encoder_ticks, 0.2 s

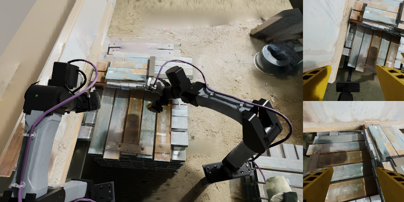R joints 32 94 66 -14 -24 -27, 348 -17 161, 36 70 -62, 92 -39 9, 93. L joints -16 79 97 -83 -8 -15, 278 254 294, 45 2 -89, 1 -100 -1, 92. Camera -96 56 889, 50 -8 -86, -17 -99 0
2407,3121,2799,1887,1773,1736,93,1864,2944,3157,1102,1955,1881,92

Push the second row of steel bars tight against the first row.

2417,3059,2747,1857,1670,1735,93,1864,2944,3157,1102,1955,1881,93
